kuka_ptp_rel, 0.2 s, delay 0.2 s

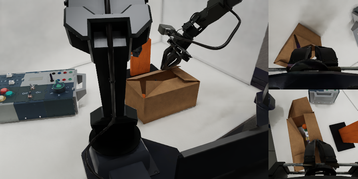R joints 30 7 33 48 35 -85, 303 -11 147, 11 57 -81, 98 -18 0, 0. L joints -16 -32 46 -11 60 35, 221 200 230, 20 -23 -95, 74 68 -1, 5. Camera -395 415 586, 76 -33 -56, -39 -92 0

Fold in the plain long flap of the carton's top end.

R: PTP_REL {A1 -1.25, A2 -3.04, A3 -0.41, A4 -2.54, A5 3.09, A6 2.46}
R: GRIP(40.0)
L: GRIP(4.9)
